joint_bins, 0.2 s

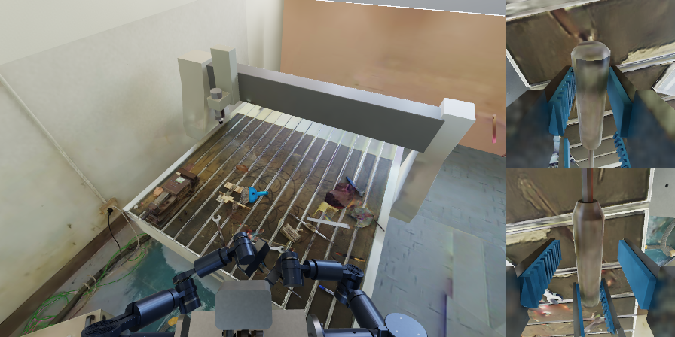R joints 148 -93 16 100 51 -101 41, 328 -98 104, 13 16 -98, -76 65 0, 45. L joints -126 -118 153 -68 -28 92 -122, 368 -48 89, -2 -29 -96, 75 -63 17, 23. Camera -72 -34 1257, 69 1 -72, -1 -100 -3

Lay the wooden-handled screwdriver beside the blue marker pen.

124 126 131 126 123 125 124 121 128 128 128 128 128 128 128 0
